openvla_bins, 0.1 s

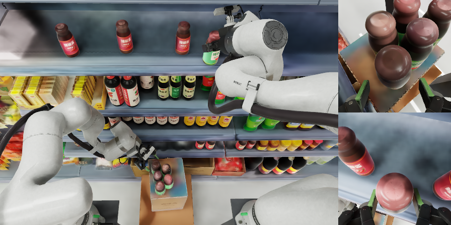R 168 -251 880, -25 -20 95, 94 -28 19, 58. L -96 310 1390, 56 72 41, -56 70 -44, 80. Camera 1025, 2 -52 -85

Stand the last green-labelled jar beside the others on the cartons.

130 131 126 128 128 128 120 122 123 122 129 121 125 240
